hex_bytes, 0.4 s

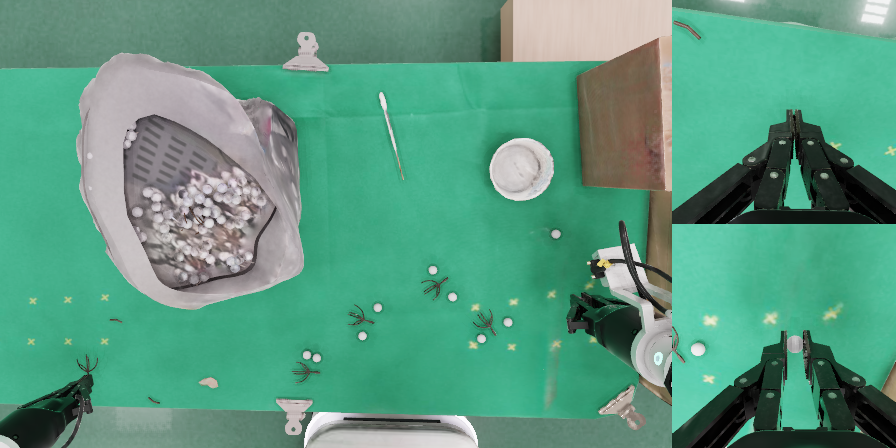R 333 827 -199, 0 100 1, 98 0 19, 13. L -474 837 -354, -4 100 3, -99 -4 -13, 2. Camera 889, -6 99 -10, 100 6 0

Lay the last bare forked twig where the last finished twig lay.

800800800800800800FFF7FD7F77A98007FF807FFF
